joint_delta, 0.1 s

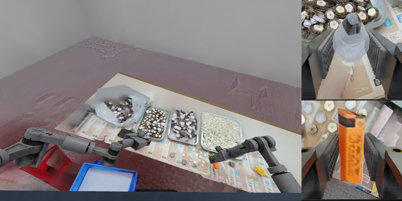R joints -109 90 96 -120 20 88 -2, 329 -377 75, 16 2 -99, 23 -97 1, 28. L joints 44 92 0 -77 1 51 -86, 463 23 84, 52 -38 -77, -58 -81 1, 33. Torso joints 212. Base. Camera 59 -3 870, 68 0 -73, 1 -100 1

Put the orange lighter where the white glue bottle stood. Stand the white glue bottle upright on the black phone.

R550559441520411517572493 L515454483483507470519494 B500500500
